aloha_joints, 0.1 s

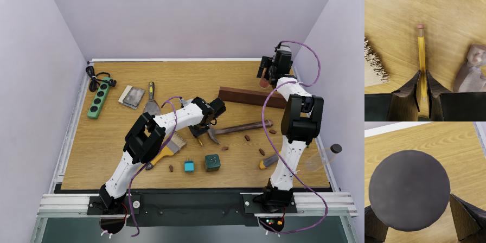R joints -7 124 93 -1 6 4, 592 -397 101, 83 -22 -52, -25 -97 1, 82. L joints -52 130 106 -62 -22 -79, 303 -26 24, 34 18 -92, 47 -88 0, 6. Camera -163 35 942, 50 0 -87, -1 -100 0
[-0.911, 2.266, 1.850, -1.085, -0.392, -1.375, 0.08, -0.118, 2.167, 1.630, -0.010, 0.111, 0.063, 0.99]

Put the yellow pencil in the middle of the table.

[-0.807, 2.238, 1.985, -1.151, -0.367, -1.144, 0.00, -0.109, 1.939, 1.612, -0.203, 0.115, 0.068, 1.00]
